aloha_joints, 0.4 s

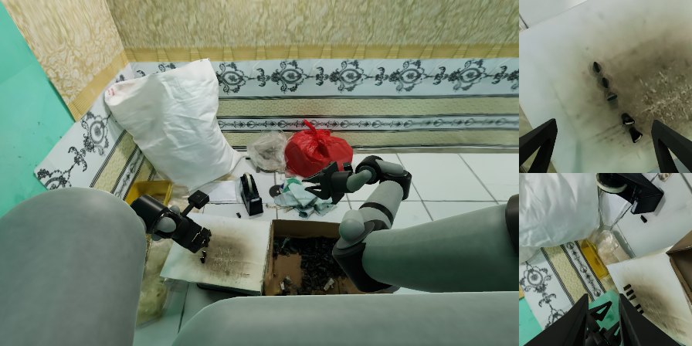R joints -11 -30 50 -81 42 89 17, 563 -81 286, 44 72 -53, -50 -29 -81, 25. L joints 0 51 -20 -109 20 52 -22, 458 248 190, 29 -24 -93, -58 -81 3, 78. Torso joints 127. Base. Camera 62 60 844, 70 0 -71, -1 -100 -1
[-0.002, 0.886, -0.352, -1.899, 0.348, 0.906, -0.389, 0.87, -0.197, -0.530, 0.878, -1.420, 0.729, 1.556, 0.296, 0.27, 0.127, 0.000, 0.000, 0.000]

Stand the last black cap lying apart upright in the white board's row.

[0.017, 1.024, -0.361, -1.904, 0.288, 0.655, -0.548, 0.89, -0.197, -0.530, 0.878, -1.420, 0.729, 1.556, 0.296, 0.29, 0.127, 0.000, 0.000, 0.000]
